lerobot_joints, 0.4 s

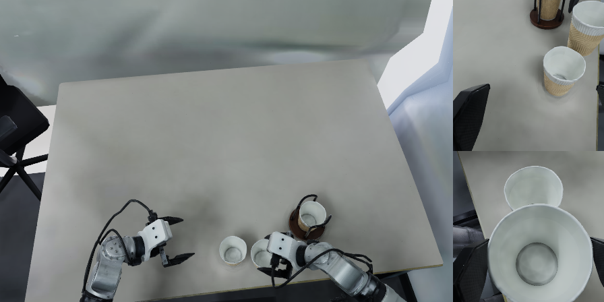R joints -43 -74 24 -30 65 51 29, 257 -79 129, 27 71 -65, 93 -36 0, 71. L joints -49 74 -23 -2 -54 33 -65, 300 112 187, 23 -84 -49, -96 -27 1, 81. Camera 71 17 1042, 47 -3 -88, -9 -100 -2
{"right_j1.pos": -42.9, "right_j2.pos": -73.7, "right_j3.pos": 24.4, "right_j4.pos": -30.3, "right_j5.pos": 65.2, "right_j6.pos": 50.9, "right_j7.pos": 28.8, "right_grip.pos": 87, "left_j1.pos": -49.4, "left_j2.pos": 74.0, "left_j3.pos": -23.1, "left_j4.pos": -2.1, "left_j5.pos": -53.6, "left_j6.pos": 32.6, "left_j7.pos": -65.2, "left_grip.pos": 99}

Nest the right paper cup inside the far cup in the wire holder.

{"right_j1.pos": -44.6, "right_j2.pos": -76.6, "right_j3.pos": 20.7, "right_j4.pos": -29.3, "right_j5.pos": 71.4, "right_j6.pos": 54.5, "right_j7.pos": 26.2, "right_grip.pos": 84, "left_j1.pos": -49.4, "left_j2.pos": 74.0, "left_j3.pos": -23.1, "left_j4.pos": -2.1, "left_j5.pos": -53.6, "left_j6.pos": 32.6, "left_j7.pos": -65.2, "left_grip.pos": 100}
